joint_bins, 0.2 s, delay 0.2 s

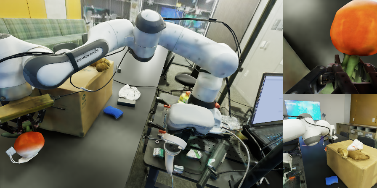R joints -3 78 65 -66 -67 108 80, 633 398 119, -2 -1 -100, 41 91 -2, 29. Camera 179 664 566, 17 -86 -49, -95 -28 15

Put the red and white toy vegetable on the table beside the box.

131 132 127 133 127 128 127 0
